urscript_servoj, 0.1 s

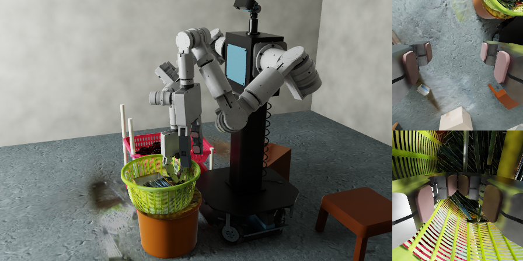R joints -37 100 22 -59 45 92 -43, 387 -29 346, -1 -1 -100, 98 21 -2, 17. L joints -144 -81 114 -107 -54 149 -14, 459 415 673, -5 1 -100, -69 -73 3, 102. Camera 901 1675 1273, -32 -88 -34, -94 34 0
servoj([-0.6507, 1.7421, 0.3764, -1.0252, 0.7884, 1.6123, -0.7566]) # right
rq_move(213) # right
servoj([-2.5093, -1.4059, 1.9907, -1.8642, -0.9467, 2.6014, -0.2505]) # left
rq_move(0) # left

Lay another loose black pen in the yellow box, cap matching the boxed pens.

servoj([-0.6178, 1.7865, 0.3961, -1.0130, 0.7912, 1.6411, -0.7394]) # right
rq_move(214) # right
